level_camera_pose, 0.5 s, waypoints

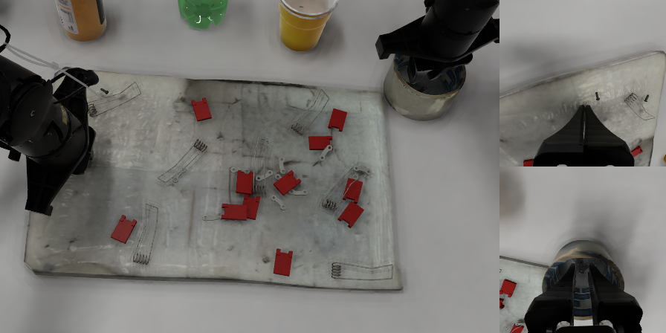R 250 674 470, -1 100 9, 98 -1 19, 14. L -139 683 343, 12 96 25, 22 -27 94, 0. Camera 710, 6 89 44, 100 -7 0
R563668367499600509598499519014 L465671336512596525522473594000

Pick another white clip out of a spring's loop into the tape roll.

R559657365497600509598501517014 L464673334510597522522477595000
